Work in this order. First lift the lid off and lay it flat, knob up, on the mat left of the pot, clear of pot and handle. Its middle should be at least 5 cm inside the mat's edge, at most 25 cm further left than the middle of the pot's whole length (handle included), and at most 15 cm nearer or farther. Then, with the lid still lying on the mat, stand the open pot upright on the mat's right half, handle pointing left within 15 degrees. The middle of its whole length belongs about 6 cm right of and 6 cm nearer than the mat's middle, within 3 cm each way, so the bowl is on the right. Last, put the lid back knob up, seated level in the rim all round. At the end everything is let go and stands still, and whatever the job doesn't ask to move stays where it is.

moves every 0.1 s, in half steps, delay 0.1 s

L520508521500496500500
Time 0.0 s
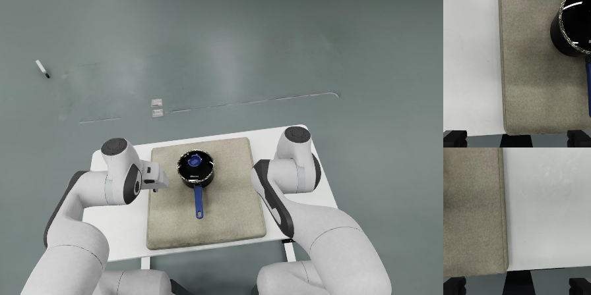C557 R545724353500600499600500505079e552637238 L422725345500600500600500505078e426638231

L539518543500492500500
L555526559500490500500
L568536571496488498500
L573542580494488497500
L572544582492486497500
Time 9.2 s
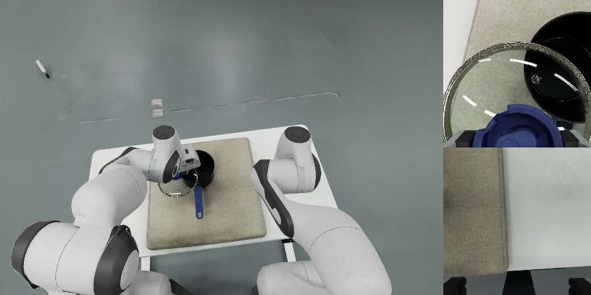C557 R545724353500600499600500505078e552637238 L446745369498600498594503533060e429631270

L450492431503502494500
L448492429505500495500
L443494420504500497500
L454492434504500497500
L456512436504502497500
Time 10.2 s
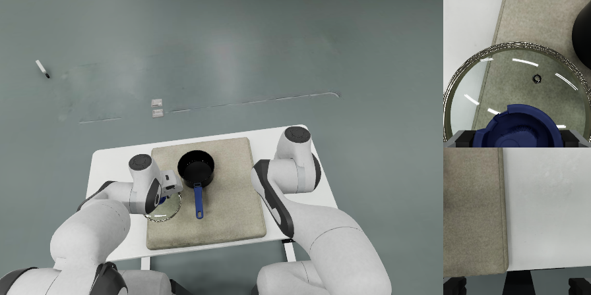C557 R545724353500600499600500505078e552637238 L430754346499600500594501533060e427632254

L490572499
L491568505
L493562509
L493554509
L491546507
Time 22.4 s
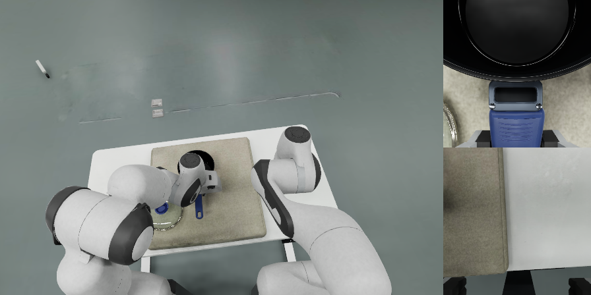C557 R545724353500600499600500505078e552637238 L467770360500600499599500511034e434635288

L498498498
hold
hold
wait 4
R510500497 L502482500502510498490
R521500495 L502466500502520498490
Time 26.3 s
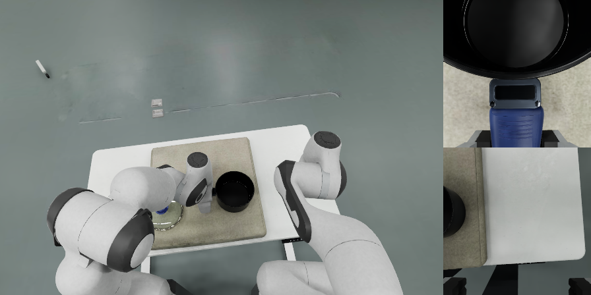C557 R564724348500600499600500505078e551640233 L473767359500600500513500401034e435635286

L514522518498506500490
L514522516
L511520511
L507516507
L504508502
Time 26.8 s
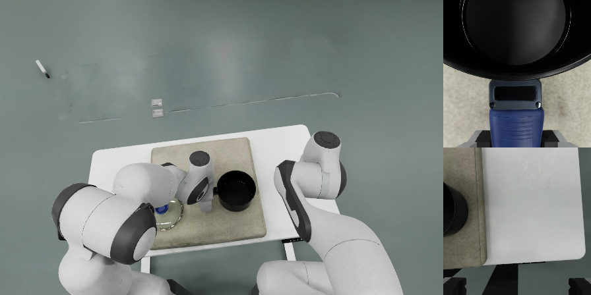C557 R564724348500600499600500505078e551639234 L475769361500600500510500400034e435636289

hold
L497502496
L497500496
L497500496
L497500496
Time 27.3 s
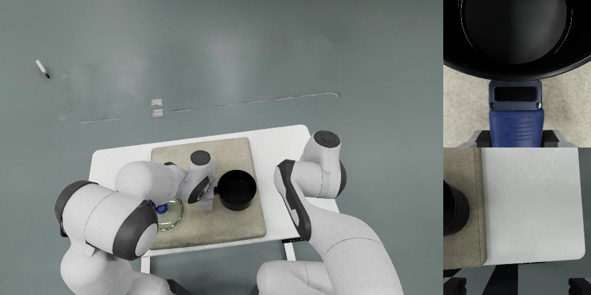C557 R564724349500600499600500505078e551639234 L476770362500600500510500400034e436636291

L497500496
L497500496
L497500496
L497498496
L497498496
L497498496500500500540
L497498496500500500540
L497498496500500500540
L498496498502500500521
L500494502
L502494502
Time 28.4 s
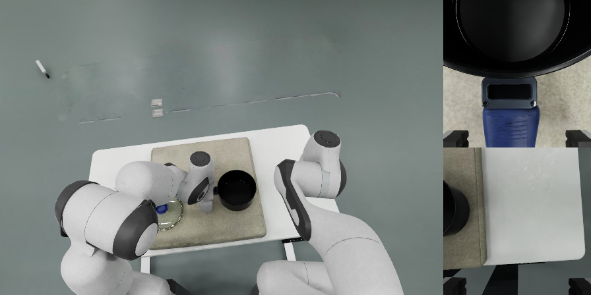C557 R564724349500600499600500505078e551639234 L475770361500600499510499400076e436636291

L502494502
L502494502
L500494502
L500494502
L496454500
L494412497
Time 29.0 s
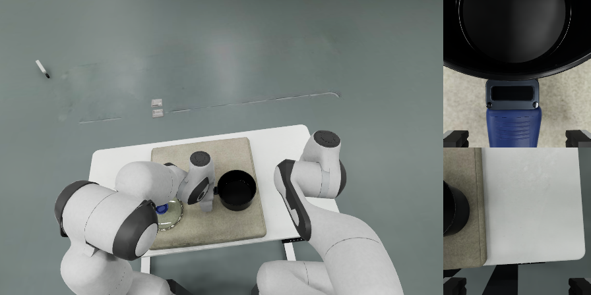C557 R564724349500600499600500506078e551639234 L475770362500600500510500400076e435636289

L466410486
L441420474
L432446467
L414482461
L408504460494500497500
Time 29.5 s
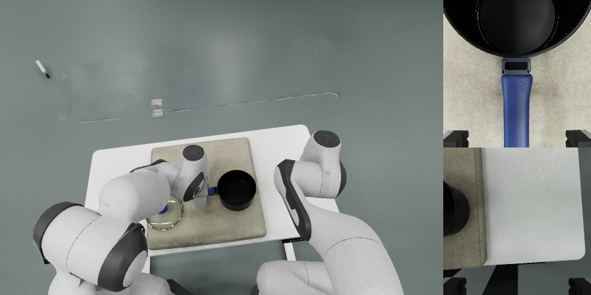C557 R564724349500600499600500506078e551639234 L467756360498600503510503401076e432632276

L408516462494500497500
L408520464495500495500
L409520466
L413518467
L411516467
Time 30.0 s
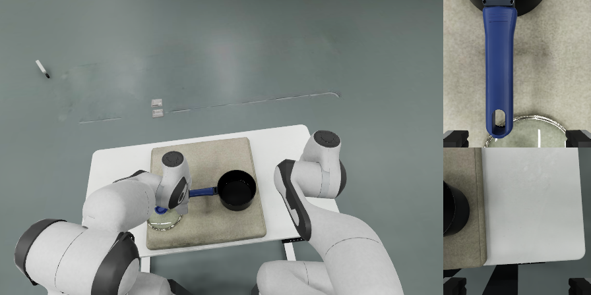C557 R564724349500600499600500506078e551639234 L452759354498600500511500401076e430631270

L411514467
L415512469
L438508478
L448506481
L456506484
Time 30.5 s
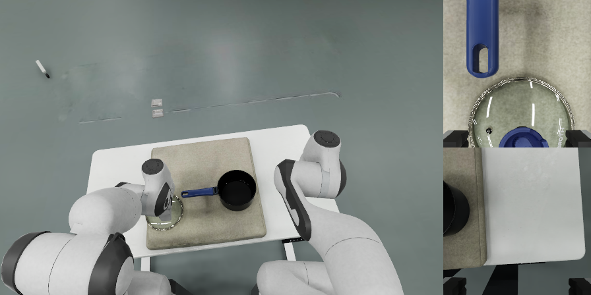C557 R564724349500600499600500506078e551639234 L437762350499600499511499401076e427631267

L456506484
L457506487
L461504487
L467502490
L469502490
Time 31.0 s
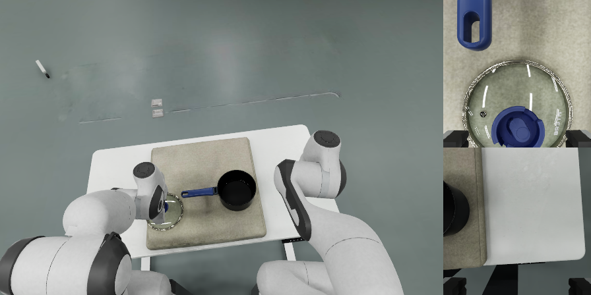C557 R564724349500600499600500506078e551639234 L431764347500600499512499401076e426631266

L471502492
L469502492
L471500492
L477500493
L482498496
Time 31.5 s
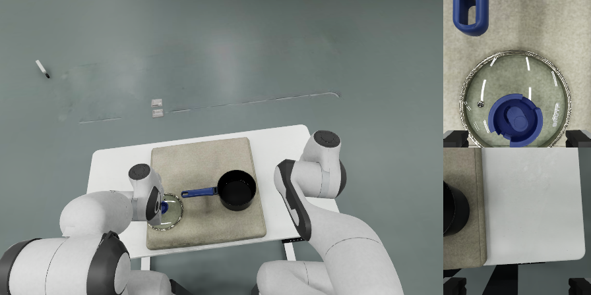C557 R564724349500600499600500506078e551639234 L428764346500600499512499401076e426631265

L486498496
L486498496
L486498496
L488498497
L492498497
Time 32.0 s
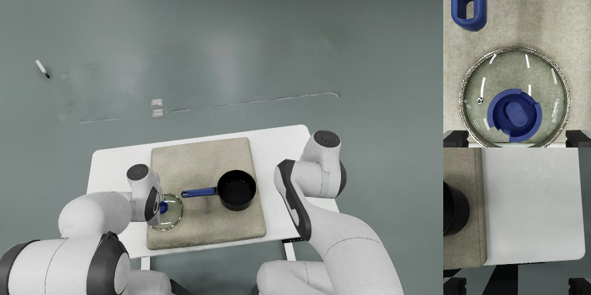C557 R564724349500600499600500506078e551639234 L426764346500600499511499401076e426631265

hold
hold
hold
hold
hold
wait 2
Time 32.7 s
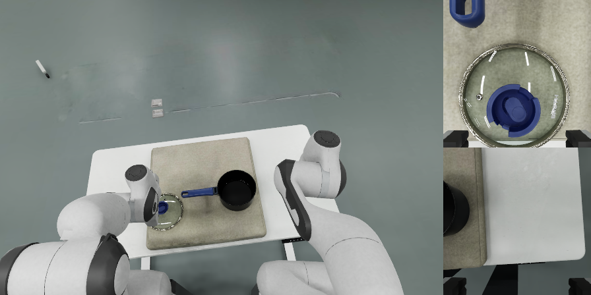C557 R564724349500600499600500506078e551639234 L426764346500600500510500400076e426631264

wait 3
L504520502
L505534505
L509546505
L509552505
L509552507
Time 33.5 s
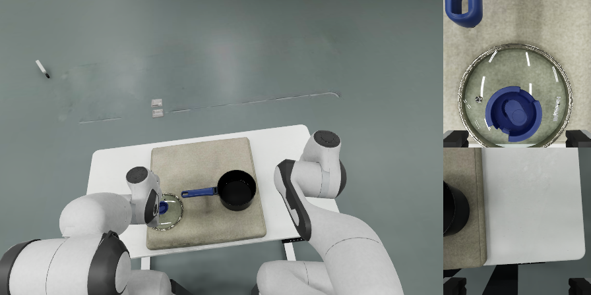C557 R564724349500600499600500506078e551639234 L426766346500600501509501400076e426631266

L509546509
L509540509
L509536511
L508534513
L510534515
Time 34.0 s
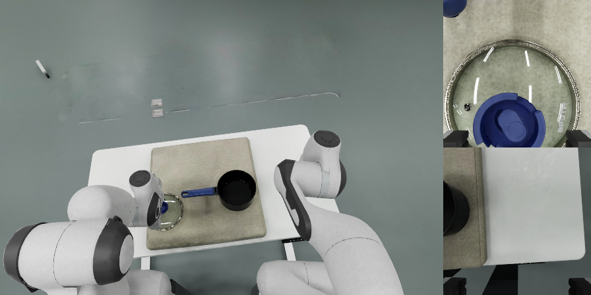C557 R564724349500600499600500506078e551639234 L427771345500600501509501400076e426632273

L508528515
L508524515
L506518515
L506516517
L506514517
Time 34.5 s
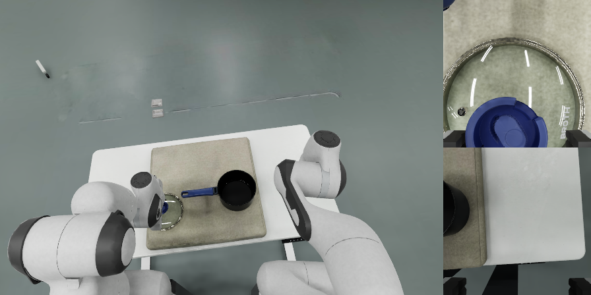C557 R564724349500600499600500506078e551639234 L427774345500600501509501400076e426632277

L506514517
L506514515
L507512511
L505508505
L504504500
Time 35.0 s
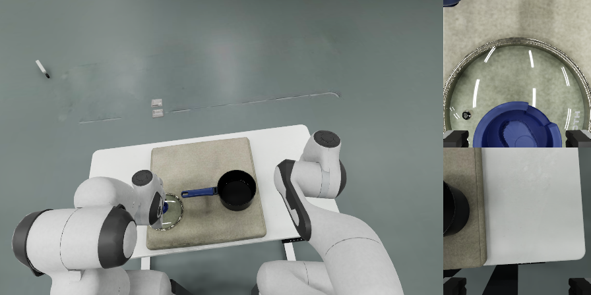C557 R564724349500600499600500506078e551639234 L428776347500600499510499401076e426633280

hold
L500494498
L500494498
L498494498
L498494498
L498494498
L498494498
L498494498
L498494498
L499494496502500500495
L499496496502500500495
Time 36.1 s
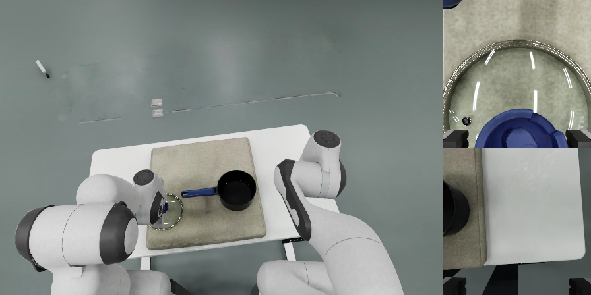C557 R564724349500600499600500506078e551639234 L428776347500600500510499401075e426633282

L499498494500500500491
L499500492500500500491
L499500492500500500495
L499500494500500500491
L500500496500500500495
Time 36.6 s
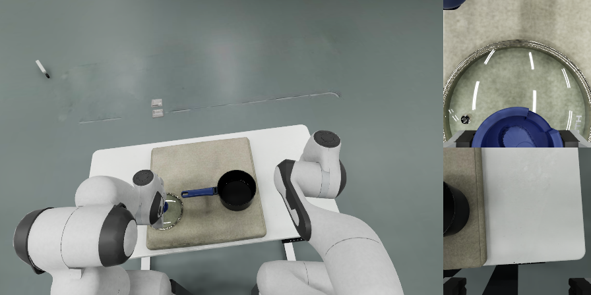C557 R564724349500600499600500505078e551639234 L428775347500600500510500401059e426633281

L500500498500500500495
L500500500500500500495
L500500500500500500506
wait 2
L496460500
L490420497
L486378496
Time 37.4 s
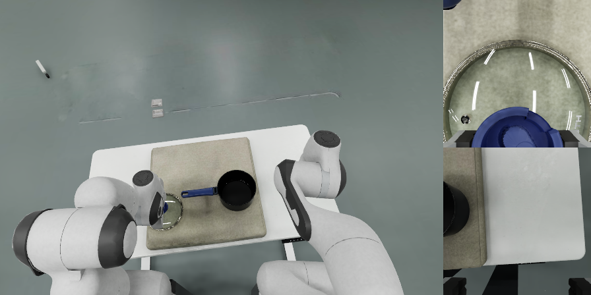C557 R564724349500600499600500505078e551639234 L428774346500600499510499401059e426633277

L482346496
L504336500
L526342503504504500500
L557386513
L580432522
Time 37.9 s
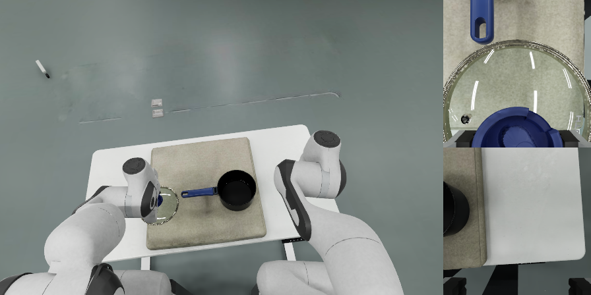C557 R564724349500600499600500505078e551639234 L428751345500600500511500401059e426632250

L597470528
L605492533
L608498538492500499500
L610502542492498499500
L611504546492498497500
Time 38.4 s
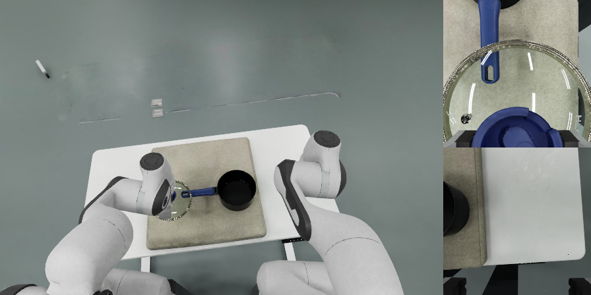C557 R564724349500600499600500505078e551639234 L443744347497600503509503400059e426633245

L613504546490498497500
L615506547491500495500
L617506547491500495500
L617506545491498495500
L620508543493498495500
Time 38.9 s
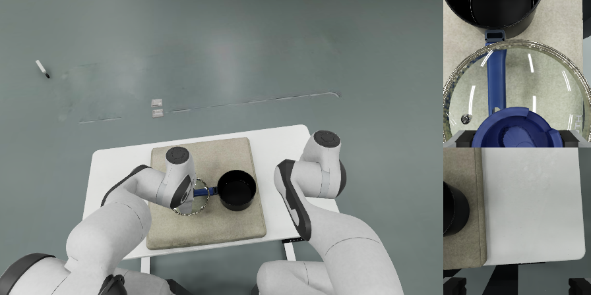C557 R564724349500600499600500505078e551639234 L460744352496600503509503400059e428632254

L620508543493498495500
L620508543493500495500
L620508543493500495500
L618508543492500497500
L618508543492500499500
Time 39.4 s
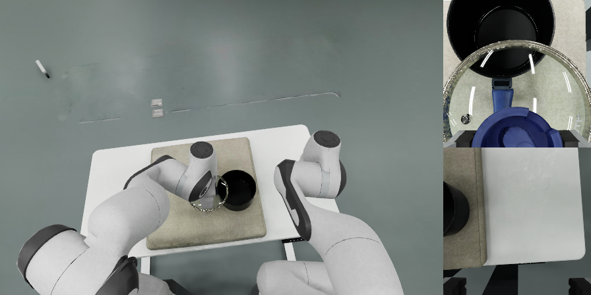C557 R564724349500600499600500505078e551639234 L479744356497600503510503401059e432631265

L612510542492500499500
L588510537492500499500
L578510534490502499500
L567508531492502499500
L563506528492500499500
